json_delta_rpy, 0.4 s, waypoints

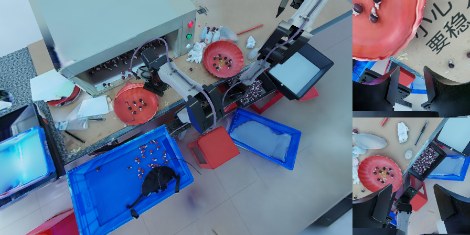R 127 -416 316, 28 -38 -88, -80 -60 0, 87. L 197 200 98, 22 17 -96, 63 -77 1, 49. Camera -130 302 798, 22 -13 -97, -50 -86 0

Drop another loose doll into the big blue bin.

{"right": {"position": {"x": 0.0, "y": -0.2, "z": 0.1}}, "left": {"position": {"x": 50.2, "y": -140.6, "z": -44.4}, "rotation": {"roll": 0.2, "pitch": -3.0, "yaw": -3.0}, "grip": 0.58}}
